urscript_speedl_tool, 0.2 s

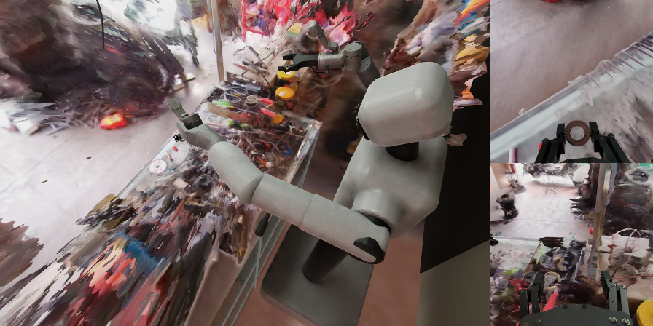R 150 615 944, -92 27 28, 30 1 95, 72. L -262 826 749, -39 74 54, 82 0 57, 31. Camera 865, 0 80 59, 100 0 0

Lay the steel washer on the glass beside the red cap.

speedl(in_tool([0.000, 0.000, 0.000, 0.00, 0.00, 0.00]), a=5) # right
rq_move(0) # right
speedl(in_tool([-0.033, -0.008, 0.037, 0.01, 0.01, -0.03]), a=5) # left
rq_move(255) # left
